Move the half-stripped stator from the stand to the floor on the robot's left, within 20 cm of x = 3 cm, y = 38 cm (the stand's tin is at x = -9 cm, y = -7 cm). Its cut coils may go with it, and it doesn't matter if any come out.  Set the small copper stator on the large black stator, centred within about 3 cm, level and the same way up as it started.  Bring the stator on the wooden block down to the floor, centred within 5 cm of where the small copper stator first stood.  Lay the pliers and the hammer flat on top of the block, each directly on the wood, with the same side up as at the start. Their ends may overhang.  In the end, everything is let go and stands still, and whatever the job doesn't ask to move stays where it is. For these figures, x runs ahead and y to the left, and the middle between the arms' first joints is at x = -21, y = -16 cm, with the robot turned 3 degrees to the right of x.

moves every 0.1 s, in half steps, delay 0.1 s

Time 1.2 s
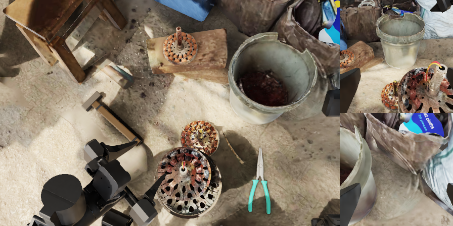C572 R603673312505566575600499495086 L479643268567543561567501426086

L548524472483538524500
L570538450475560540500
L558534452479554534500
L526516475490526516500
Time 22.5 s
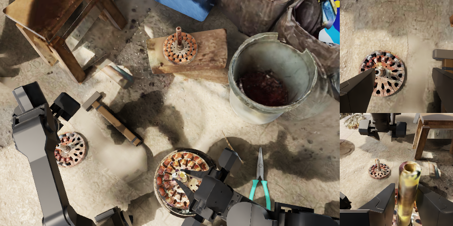C572 R493651258422537550553498585039 L399690301462588527561502579056

R497518499498498494516
R496522501498500494500
R496520499
R496516499
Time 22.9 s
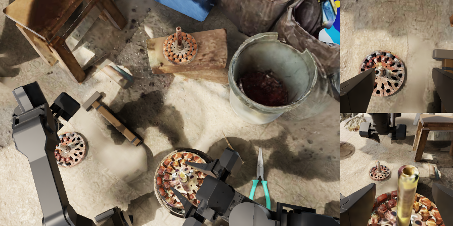C572 R493652258422537550553498585056 L399690301462588527561502579056

R498506501
R500502500
R512488492499500498500
R527476485498500494500
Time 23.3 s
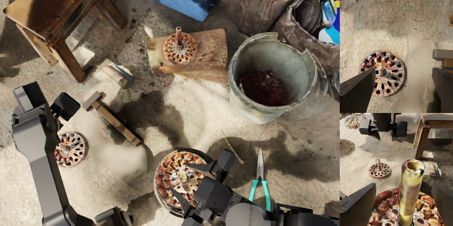C572 R493653258422539550553498585056 L399690301462588527561502579056

R534466481493502492500
R536466480491502486500
R527474485491502486516
R518484492492502488516
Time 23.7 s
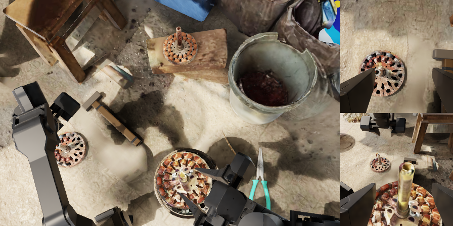C572 R500646254426546548554498584060 L399690301462588527561502579056

R507494496496502495508
hold
hold
hold
